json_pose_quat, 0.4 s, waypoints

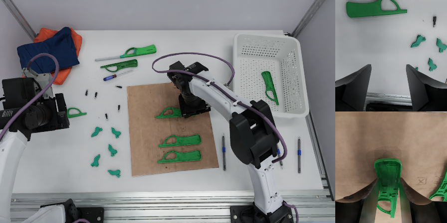R 369 -78 33, 2 -24 -97, -100 -10 0, 32. L 277 347 151, 48 5 -88, 12 -99 1, 54. Camera 10 10 870, 39 -2 -92, -1 -100 1
{"right": {"position": [0.369, -0.078, 0.033], "rotation": [0.083, 0.735, -0.667, 0.090], "gripper": 0.032}, "left": {"position": [0.277, 0.347, 0.151], "rotation": [0.012, -0.967, -0.059, -0.248], "gripper": 0.054}}

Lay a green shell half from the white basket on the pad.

{"right": {"position": [0.368, -0.079, 0.035], "rotation": [0.086, 0.735, -0.667, 0.089], "gripper": 0.021}, "left": {"rotation": [0.012, -0.967, -0.058, -0.248]}}
